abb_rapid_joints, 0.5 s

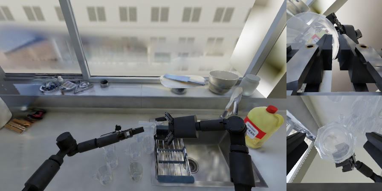R joints -77 96 102 -100 51 95 79, 546 -68 239, 31 81 -50, -88 5 -47, 78. L joints -104 -98 99 -66 -100 70 57, 526 9 260, 20 -96 20, -70 1 72, 8. Torso joints 309. Base. Camera 116 0 805, 78 -1 -63, 0 -100 0
T_ROB_R: MoveAbsJ [-76.7,96.0,102.1,-99.6,50.6,94.5,79.4], vmax, fine, tool0;
T_ROB_R: g_MoveTo 77.6;
T_ROB_L: MoveAbsJ [-103.8,-98.5,98.8,-66.4,-99.8,69.5,56.7], vmax, fine, tool0;
T_ROB_L: g_MoveTo 7.6;
Set_torso [309.0];
Set_base [0.0,0.0,0.0];

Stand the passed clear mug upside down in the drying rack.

T_ROB_R: MoveAbsJ [-76.4,95.4,99.1,-99.0,50.8,92.0,81.3], vmax, fine, tool0;
T_ROB_L: g_MoveTo 0.0;
Set_base [-0.1,-0.1,0.0];
